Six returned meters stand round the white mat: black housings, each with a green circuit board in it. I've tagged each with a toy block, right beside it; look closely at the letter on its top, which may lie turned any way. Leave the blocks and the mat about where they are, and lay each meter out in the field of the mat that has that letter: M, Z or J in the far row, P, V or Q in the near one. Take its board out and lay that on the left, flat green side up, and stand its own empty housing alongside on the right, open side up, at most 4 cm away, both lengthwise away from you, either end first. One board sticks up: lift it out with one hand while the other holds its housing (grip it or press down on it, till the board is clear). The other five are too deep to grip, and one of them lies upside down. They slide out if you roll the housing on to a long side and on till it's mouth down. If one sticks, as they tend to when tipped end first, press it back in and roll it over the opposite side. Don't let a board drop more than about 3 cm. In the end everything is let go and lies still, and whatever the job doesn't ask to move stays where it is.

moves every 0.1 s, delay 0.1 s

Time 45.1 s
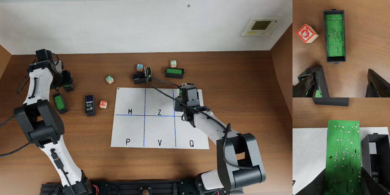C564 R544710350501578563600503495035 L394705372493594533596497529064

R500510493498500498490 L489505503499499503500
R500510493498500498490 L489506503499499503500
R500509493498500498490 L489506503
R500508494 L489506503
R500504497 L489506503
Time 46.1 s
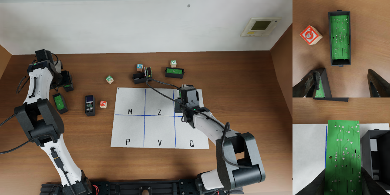C564 R544712348502579561600502495035 L392707373490594532596500530064

R500502498 L498499502
R500502498 L498499502
R500502498 L498499502
R500502498 L499499501
R500502498 L499499501
L499499501
L499500501
hold
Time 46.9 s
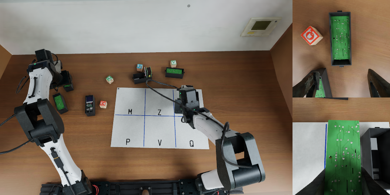C564 R544713348502579561600501495035 L392707373490594532596500530064

hold
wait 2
R500503501 L499504501
R500506502500501500490 L499509500499499499500
R501516503499503500490 L498521500
R503524503498504501490 L497531501498498498500
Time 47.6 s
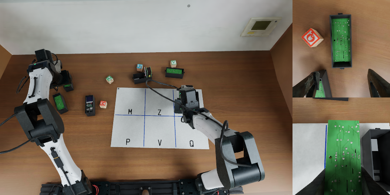C564 R544715349503578562600501495035 L390709375489593534595500530064

R504528502497504501490 L497537503497497498500
R504528501498504501490 L499541502496497498500
R504520500499504501490 L499537504497498498500
R505513499499503501490 L499529505499498499500
R504506499499503501490 L499518504
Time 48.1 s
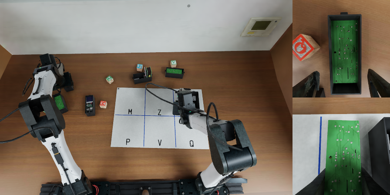C564 R544724349504580561600500493035 L389721379489594534595500531064

R503502501500503501490 L500511503
R504501500499503501514 L500506501
R503500500499503501514 L500502502
R502494498500502502510 L500500502501498499463
R501488497 L501499501501498499463
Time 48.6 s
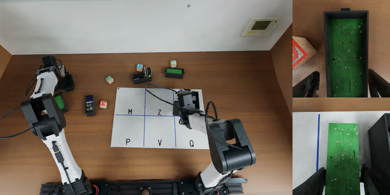C564 R544724349505580560600500493047 L388723379489594533595500531043

R499470493501502502500 L501500500501498499482
R497452491503501503500 L501500500500498499487
R495437492507501503500 L501501499500498499487
R495432494508502504500 L501501499500498499487
R496442498507502504500 L501493499
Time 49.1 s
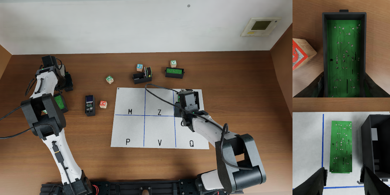C564 R544708342504580560600500493047 L388723380489594534595500531040

R497453500506502503500 L502485498
R498471502504502503500 L503467497
R498481503503502502500 L504448498502498499490
R499485504503502502500 L514439497505499495490
R499485504503502502500 L524433496509500491490
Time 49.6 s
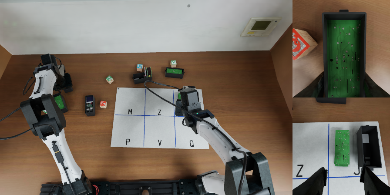C564 R543703341504579561600500493047 L390719376491596527595500531040

R499485505503502503500 L546438488511502483490
R499485505503502503500 L565446482512504475490
R499485504503502503500 L581460473511505468490
R499485504503501503500 L592469472510506463490
R499485504503501503500 L600470470510507460490
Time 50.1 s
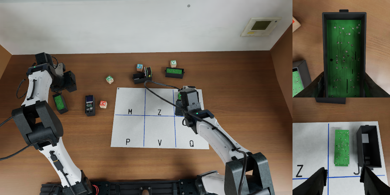C564 R543702341504579562600500493047 L407706367516592535592473529040

R499486504502501502500 L602465469511507459490
R497487504502501504500 L601460468511507458490
R496487504502501505500 L600458465510507457490
R489487502500499513500 L598459463508507457490
R482488501499498520500 L597461460506508457490
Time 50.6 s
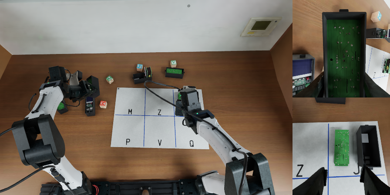C564 R542703341501579561600504494047 L443698356558567546570430514040

R471485499498495531540 L592462458503508458490
R465482498497495540540 L588465455500509458490
R458476498497494547526 L580468454497509460490
R453473496496493550508 L574473452493510463490
R452473492494492552500 L567478453490510466490
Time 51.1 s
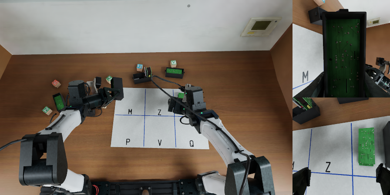C564 R529697342462570561588548500094 L473687346583527548534406493040

R452475488492491552500 L562482455489510468490
R454476486490491552500 L553488460487509473490
R455479484488490551500 L546499465483508477490
R460485482485489548500 L532508475482505484490
R463490481482489545500 L522507483485503489490
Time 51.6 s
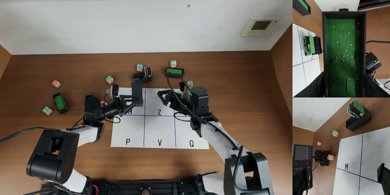C564 R513685344424528559543589513094 L492680334592500538503400492040

R466494482480489540500 L511505490489501494490
R466497484479488536500 L506503491493501497490
R464502491479490528500 L504503491495501498490
R463506498480492520500 L504503490497501499490
R463506507484495512500 L504503490497502499490
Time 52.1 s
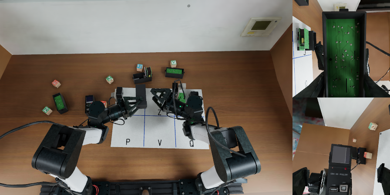C564 R498683341412502547505600505094 L493681334592499540500400498040

R464499516490498507500 L505503490497502499490
R474492519496500505500 L505503489498502500490
R483492517498501503500 L505503489498502500490
R492495513498502502500 L505502489498502500490
R495495509 L505502489498503500490
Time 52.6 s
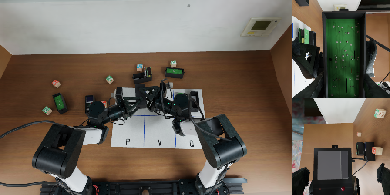C564 R490682345411500546500600500094 L493681335592499540499400499040

R497496507 L505502489498503500490
R498497506 L505502489498503500490
R498497505 L505502489498503500490
R498497505 L505502489498503500490
R498497505 L505501491
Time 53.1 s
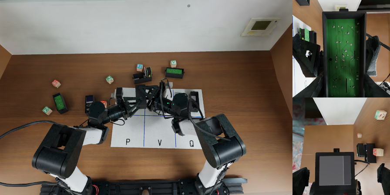C564 R490682345412500547500600500094 L493682334592500540500400500040

R497497505 L503499494
R497497505 L501497496
R498497505 L501497497
R498497505 L501497497
R497497505 L501496497
R497497505 L501496497
R497497505 L501496497
R497497505 L501496497
R498497505 L501496497
R498498503 L500496497
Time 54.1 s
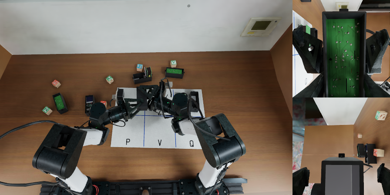C564 R489682346412500547500600500094 L494682333592500539500400501040

R498499502 L500496497
R498499503 L500497498
R498499503 L500498498
R498499503 L500498499
R498498502 L500498499
R499498502 L500498499
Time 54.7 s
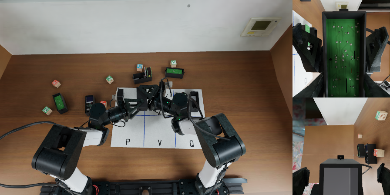C564 R489682346412500547500600499094 L494682332592500539500400501040

R499499502 L500498499
R499499501 L500498499
R499499501 L500498499
R499499501
R499499501
R499499501
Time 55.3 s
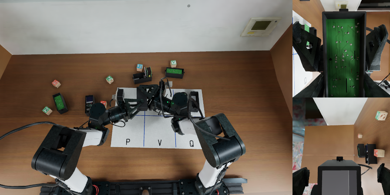C564 R489682346412500547499600499094 L494681332592500538500400501040

hold
hold
hold
hold
R500500500500499500460
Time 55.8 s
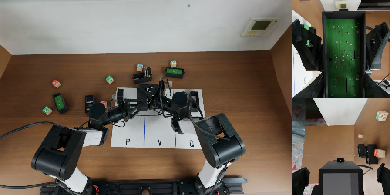C564 R489682346412500547499600499084 L494681332593500538500400501040

R500500500500500500460
R500500500500500500460
R500500500500500500472
R500500500500500500483
R500501499500500500487
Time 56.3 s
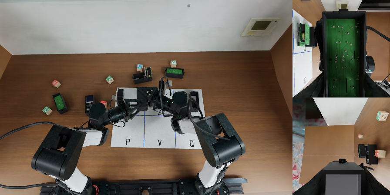C564 R489681347412500547499600499040 L494682332592500538500400501040

R500501499500500500487
R501501500500500500487
L500499500501500500540
L499499499501500500540
R504500498 L494501498501500500526
R508497495 L490504496
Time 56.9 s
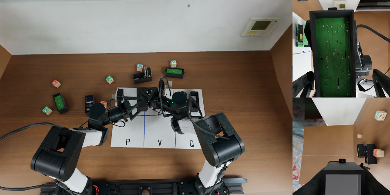C564 R489683347412501547500600498040 L494680332593498537499400498079

R514505493501500499490 L478507491498499502500
R519513489501501499490 L467508488498499503500
R519531492502504497490 L463508487499499507500
R516549496501506495490 L466509487501500510500
R510566500499507488490 L473506490505501515500
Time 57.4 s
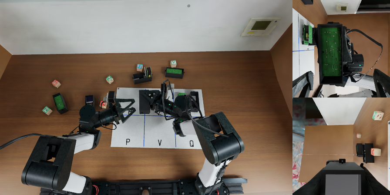C564 R492689344412500547500600500040 L482680328592504540504400502080

R508569503499508484490 L479505494508501519500
R507553504503507479490 L481499498514502524500
R507543504504506476490 L479490506521502527500
R504522503508503479490 L475488509525502532500
R502506504511501484490 L471492512525501537500
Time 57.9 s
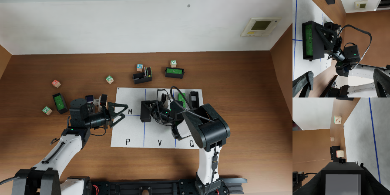C564 R495716344419528551526596488040 L474683323588530537531405504080

R501492506511501491490 L466495513526501542500
R499483507511501496490 L462496515526501546500
R498479507510500499490 L459499515524500549500
R498480506508500500490 L456501514521499551500
R499481505508500500490 L453502513518498552500
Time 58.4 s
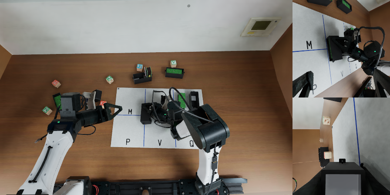C564 R495719344422533553534594491040 L461681324561563549577439482080

R499481504507500500490 L452502512516497552500
R499481504507500501490 L456502510513497549500
R498481504507500501490 L459502508510497545500
R498482504507500501490 L466502506507497535500
R498482504507500501490 L473501505504497527500
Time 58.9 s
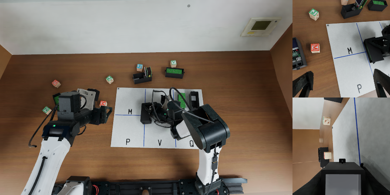C564 R495719344422533553534594491040 L448681326524575562596488477080

R498482504506500501490 L482501504502498517500
R498482504506500501490 L488502503500498511500
R498482504507500501490 L493502502499499507500
R498482504507500501490 L496502502498499505500
R498482504506499501490 L497502502498499503500
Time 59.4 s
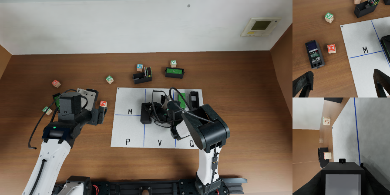C564 R495719344422534553534594491040 L445681327516575564597498478080

R498482504506499501490 L498501502498499503500
R498482504507499501490 L498501502498499503500
R498482503507499501490 L498501502
R498482503506499501490 L498501502
R499482503506500501490 L498501502
R498482503506500501490 L498501502
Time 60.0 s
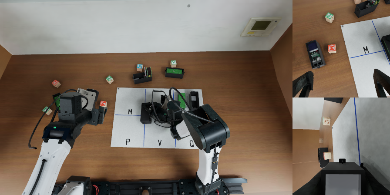C564 R495719345422534553535593491040 L445681327515575564597499478080

R498482503506499501490 L498501502
R499482503506500501490 L499501502
R498481503507500501490 L500502501
R498481503507499501490 L500502501
R499482503506499501490 L500502501
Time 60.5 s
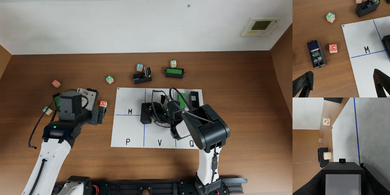C564 R495719344422534553535593491040 L445681327514576564598500478080

R499482503506499502490 L499502501
R497479504507499499490 L500502501
R495478504508499496490 L500502501
R491475505510499487490 L500502501
R487473507513500479490 L500502501
R484474510514500471490 L500502501
R485477514515500465490 L499502502
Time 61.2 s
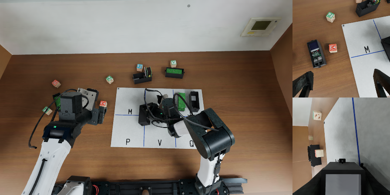C564 R491720342430553548555583489040 L445681327514576563598500478080

R487481516514500461490 L499501501
R490482517514501459490
R491479518514501459490
R492479519513501459490
R496478519512502464490 L502499502502503500514
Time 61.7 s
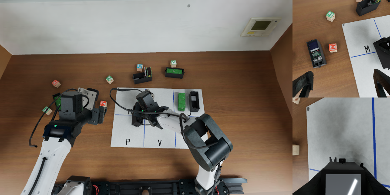C564 R484717342465582545591542494040 L445681327514577563598500478080

R500477517510502469490 L505499504504506500514
R508473515509503486490 L513498510510514501507
R511470514509503501490 L521499513515521502500
R519475509507503518490 L530506512517529503500
R525474504506502530490 L536512509518534505500
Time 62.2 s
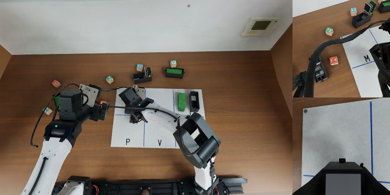C564 R484711345475581552595532496040 L450676335525561575592511461093

R530477499503501537490 L540512509519538506500
R527482494500498540490 L542515508519540506500
R517487488496494540490 L544515507519542507500
R511489483494491540490 L543514506520542507500
R500484480492485539490 L540514500522541507500
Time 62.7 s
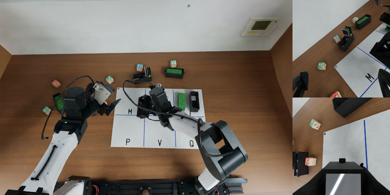C564 R494706348444559558571570498040 L463675344553542574567533434093

R493480477490479537490 L537513496524540506500
R485475474488472535490 L531516485527537506500
R480477470487467533490 L527522475528535506500
R479479466486465531490 L522527465529532506500
R480472468488464531490 L518529462530531506500
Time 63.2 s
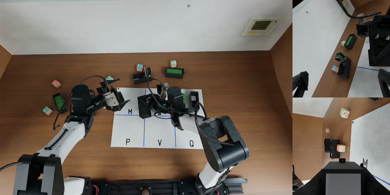C564 R489700343411530533533594503040 L475676344579518558533568434093

R485468473490468528490 L515531460530530506500
R490472475489471524490 L513531459530529506500
R496482479488477516490 L512531458530528505500
R499492484486483509490 L511530458530528505500
R503496490489490503490 L512530459527527506500
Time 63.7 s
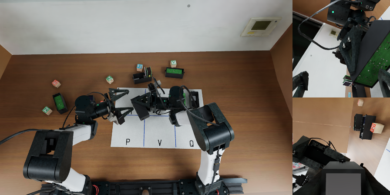C564 R483690336400501502501600505040 L482683334595500532510595471093

R504496495493495501490 L513528460526526506500
R504495499497498501490 L521521466523522504500
R504495501 L530517471518519503500
R504496502 L536511480510513502500
R504496502 L537505490507507501500
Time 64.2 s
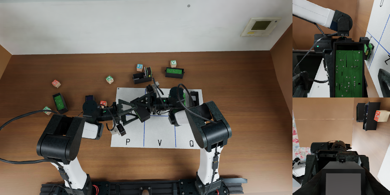C564 R483690334400500497500600497040 L491689324600499506501600498093

R504496503 L528505496502502500500
R504496503 L518506501
R504496503 L507506502498497501500
R504497503 L503504502
R504497503 L501503500
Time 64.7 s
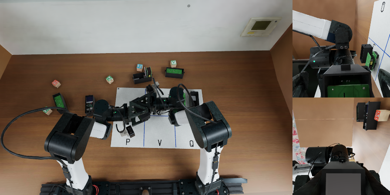C564 R483690334400500497500600497040 L499690323600499504501600501093

R504497502
R504498502 L500501498
R504498502 L500501497
R504498502 L500501497
R504498502 L500501497
R504498502 L500501497
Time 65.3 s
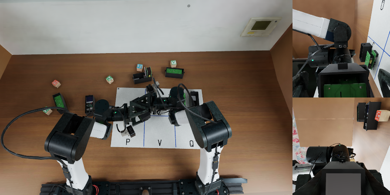C564 R483690335400500497500600498040 L499690324600499504500600502093

R503498502 L500501497
L500501497
L499501497
L499501498
L496501498499498500500
L494501499499497500500
L485500501498491500500
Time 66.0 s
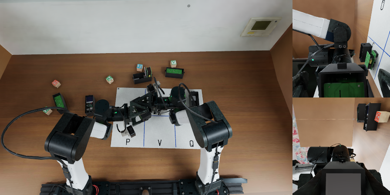C564 R484690335400499497500600498040 L499691323600500506500600500093

L477498504499485499500
L469496507500479499500
L463497511499475499500
L463497512498475499500
L465497512499476499500
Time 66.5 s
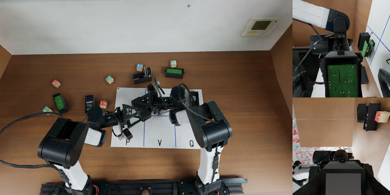C564 R484690335400499497500600498040 L489690325596500530500600500093

L473497510499481499500
L479498508499486499500
L486498506499491499460
L490499504500494499460
L492498502500496499460
